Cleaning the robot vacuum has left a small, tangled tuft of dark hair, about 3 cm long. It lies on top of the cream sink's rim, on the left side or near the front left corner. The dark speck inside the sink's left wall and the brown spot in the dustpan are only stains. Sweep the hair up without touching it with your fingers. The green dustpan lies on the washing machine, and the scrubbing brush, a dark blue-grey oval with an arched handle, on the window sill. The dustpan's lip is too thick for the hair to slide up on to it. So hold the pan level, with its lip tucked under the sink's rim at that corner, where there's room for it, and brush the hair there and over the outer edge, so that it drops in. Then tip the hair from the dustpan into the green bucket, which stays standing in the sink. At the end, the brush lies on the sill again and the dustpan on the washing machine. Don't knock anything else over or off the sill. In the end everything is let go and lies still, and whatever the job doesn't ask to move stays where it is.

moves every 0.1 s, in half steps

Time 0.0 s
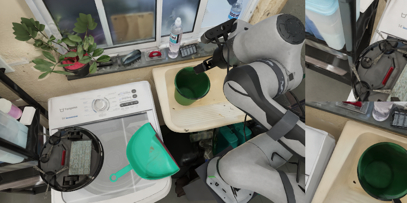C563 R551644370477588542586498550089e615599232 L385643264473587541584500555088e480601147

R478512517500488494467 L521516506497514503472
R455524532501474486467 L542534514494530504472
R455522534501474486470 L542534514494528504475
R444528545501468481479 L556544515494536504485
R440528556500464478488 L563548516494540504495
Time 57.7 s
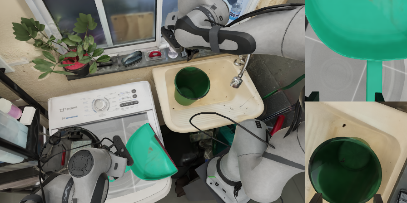C563 R541671405508599508450497586055e599575302 L463714293508598519553513416059e442572198

R555472491497500503500
R552476494
R546478497497500501500
R542480497
R537482497
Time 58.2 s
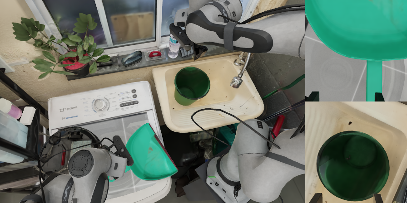C563 R548668404506600505450498587055e606576300 L463714293508598519553513416059e442572198

R533484498498498499500
R532484500
R532484500
R534484500
R527486502
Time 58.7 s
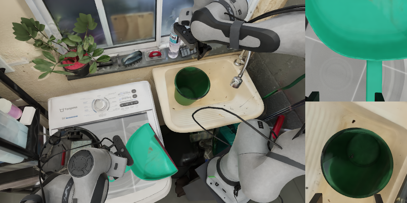C563 R551667403506600504450499586055e608577300 L463715293508598519553512416059e442572198

R523488502
R516490502
R516492502
R516492502
R514492501
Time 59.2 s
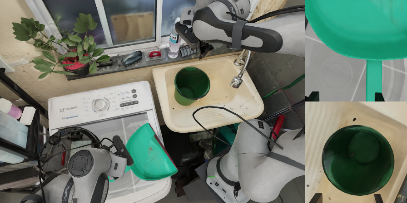C563 R553666403506600504449499586055e609577299 L463715293507598519553512416059e442572198

R508494501
R504496501
hold
hold
hold
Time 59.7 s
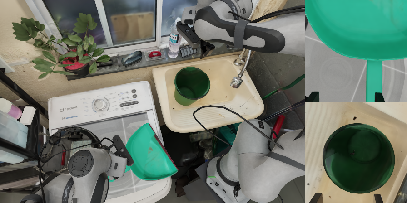C563 R553666403506600505449499586055e610577299 L463715293507598519553512416059e442572198

hold
hold
hold
hold
hold
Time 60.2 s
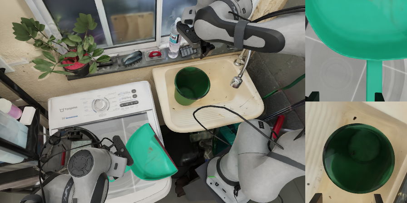C563 R553666403506600505449499586055e610577299 L463715293508598519553512416059e442572198

hold
hold
hold
hold
hold
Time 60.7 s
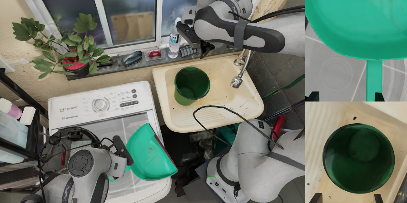C563 R553666403506600505449499586055e610577299 L463715293508598519553512416059e442572198

done
